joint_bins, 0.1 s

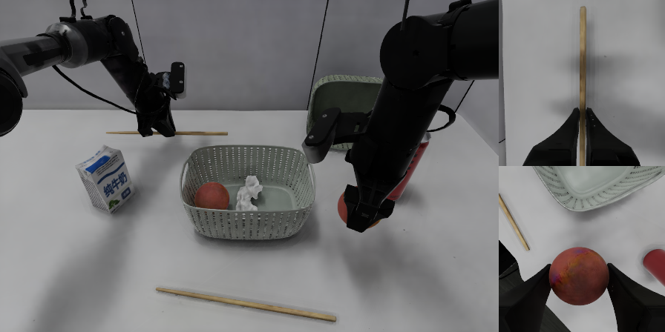R joints 27 96 -64 -1 61 -37, 278 -171 120, 1 1 -100, 90 -44 1, 59. L joints -7 143 -127 -15 65 85, 533 154 54, 18 -27 -95, -98 -2 -18, 6. Camera 6 -13 446, 73 -1 -68, 0 -100 2

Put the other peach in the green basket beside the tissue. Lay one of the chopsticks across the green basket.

137 138 113 122 127 125 124 128 128 128 128 128 128 0
